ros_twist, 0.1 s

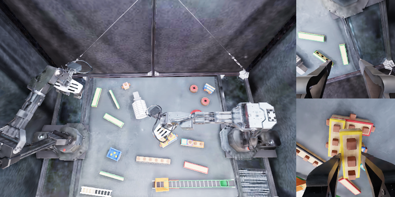R 33 -61 106, -1 0 -100, 67 -74 0, 31. L 189 402 235, 0 0 -100, 34 94 0, 56. Camera -188 18 1056, 40 2 -92, 0 -100 -2

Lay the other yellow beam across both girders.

right_twist: {linear: {x: 0.021, y: -0.054, z: -0.052}, angular: {x: 0.01, y: 0.01, z: -0.42}}
right_gripper: {position: 0.000}
left_twist: {linear: {x: 0.000, y: 0.000, z: 0.000}, angular: {x: 0.00, y: 0.00, z: 0.00}}
left_gripper: {position: 0.056}
